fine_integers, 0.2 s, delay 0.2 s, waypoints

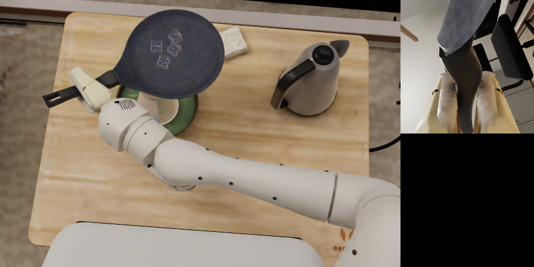R 548 248 291, 62 78 -9, -32 15 -93, 32. Camera 147 -27 1333, 29 2 -96, 7 -100 0
54777,24821,29142,-14538,8127,-2376,3241

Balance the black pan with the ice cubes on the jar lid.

54595,24731,28461,-14546,8218,-2409,0
